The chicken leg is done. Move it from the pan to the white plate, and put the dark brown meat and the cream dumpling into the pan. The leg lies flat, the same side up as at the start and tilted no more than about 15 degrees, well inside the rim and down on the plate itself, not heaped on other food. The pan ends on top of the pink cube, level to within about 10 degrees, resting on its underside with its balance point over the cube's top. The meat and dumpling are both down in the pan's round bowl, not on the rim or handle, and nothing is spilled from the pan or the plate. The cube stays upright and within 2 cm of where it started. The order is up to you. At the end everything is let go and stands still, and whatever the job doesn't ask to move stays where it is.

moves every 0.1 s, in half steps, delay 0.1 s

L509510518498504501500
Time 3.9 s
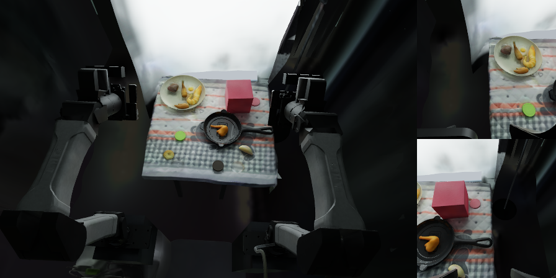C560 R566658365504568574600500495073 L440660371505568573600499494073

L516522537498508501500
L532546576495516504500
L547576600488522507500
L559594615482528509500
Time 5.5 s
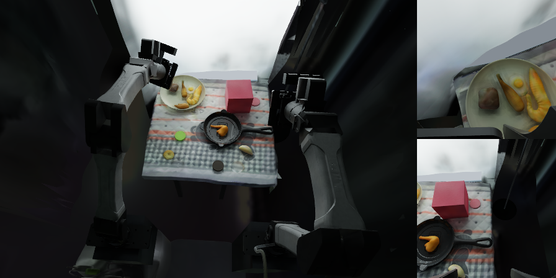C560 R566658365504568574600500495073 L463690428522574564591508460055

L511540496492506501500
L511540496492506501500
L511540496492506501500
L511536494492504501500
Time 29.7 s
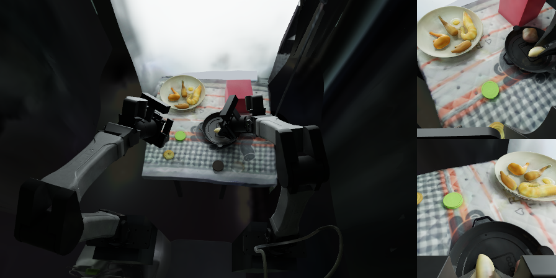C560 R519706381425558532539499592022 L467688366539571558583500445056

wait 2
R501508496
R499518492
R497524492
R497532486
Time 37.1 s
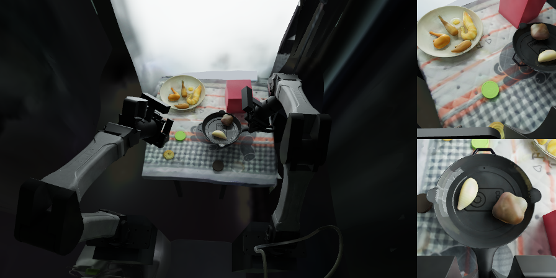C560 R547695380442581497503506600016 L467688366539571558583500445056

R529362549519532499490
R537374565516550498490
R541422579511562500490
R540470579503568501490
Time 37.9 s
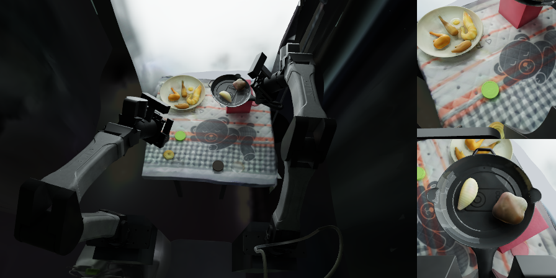C560 R553681402449580531547496588016 L467688366539571558583500445056

R520504518494538502490
R517508513494530500490
R515508505494522500490
R514504508497518499490
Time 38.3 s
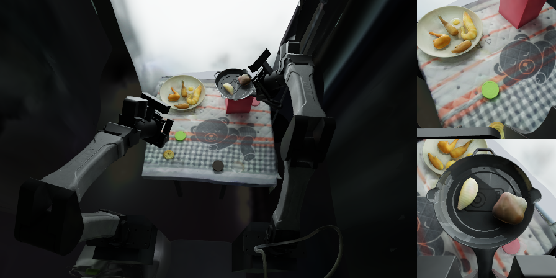C560 R555682405453580536560498580016 L467688366539571558583500445056

R511504507499514498490
R511504502497512499490
R509502501497508499490
R509498501499506498490
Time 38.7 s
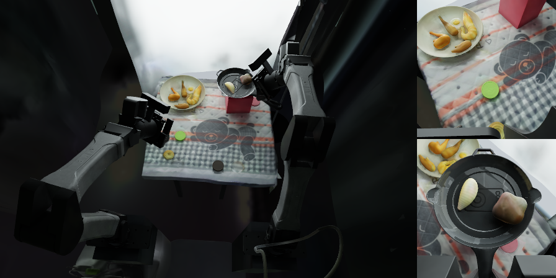C560 R555683406455581538563499577016 L467688366539571558583500445056

R507498502
R507496502
R507496502
R507496502
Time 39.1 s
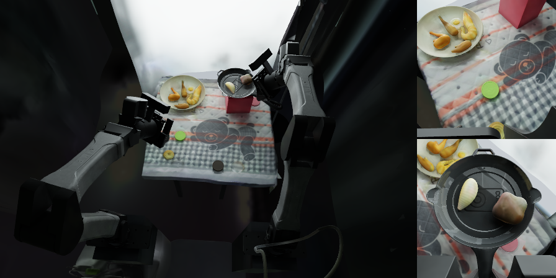C560 R556683406456581538564499577016 L467688366539571558583500445056

R505496502
R505496502
R503496503
R503496501
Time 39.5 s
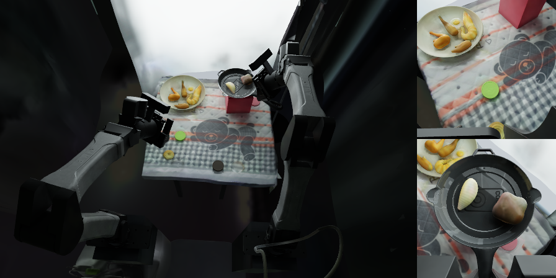C560 R556683406456581538565499576016 L467688366539571558583500445056

R503496501
R503496501
R502496499
R502496499
R500496500
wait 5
R501504497
R502514493498502501490
R500512489
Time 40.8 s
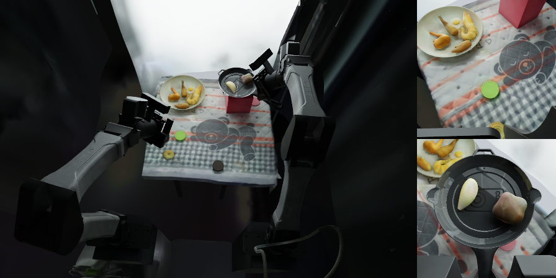C560 R556685406456581539565498576016 L467688366539571558583500445056

R500504489
R500498489
R501498491
R501498491498500501522
R501498491498500501522
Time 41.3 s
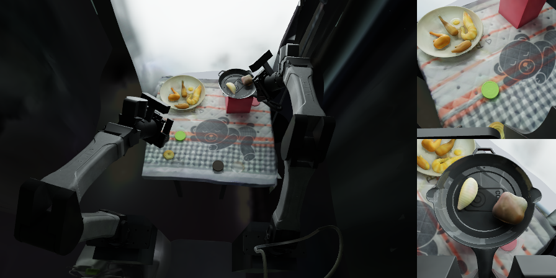C560 R556685406456581539565499576017 L467688366539571558583500445056

R501498491498500501521
R500494494
R499490496
R499490498
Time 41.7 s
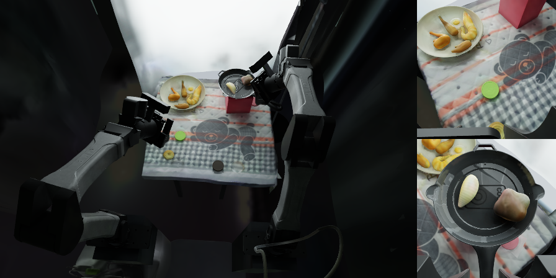C560 R557686405456582538565500576039 L467688366539571558583500445056

R499492498
R501464504
R504432511
R521412511508500499500
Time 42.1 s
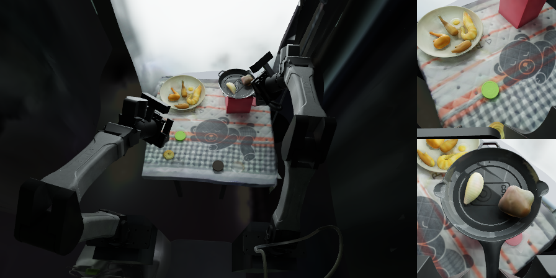C560 R557680402456583534566503575039 L467688366539571558583500445056

R536428504510500498500
R540476481
R536486483
R517488494508494497500
